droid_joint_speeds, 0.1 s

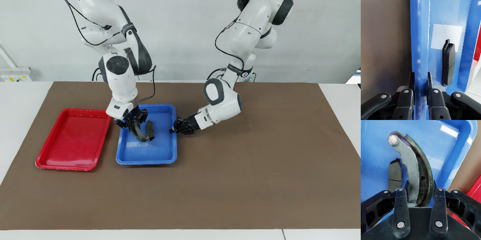R joints 11 7 9 -115 -3 124 2, 540 -205 111, -1 0 -100, 35 -94 0, 39. L joints -19 23 -18 -115 -76 143 31, 517 -35 40, 1 -79 -62, 1 -62 79, 15. Camera 1053 -28 861, -59 3 -80, 2 100 2

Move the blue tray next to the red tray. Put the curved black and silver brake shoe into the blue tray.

[0.00, 0.10, 0.00, -0.10, -0.03, 0.17, -0.03, 1.00, 0.00, 0.00, 0.00, 0.00, 0.00, 0.00, 0.00, 1.00]
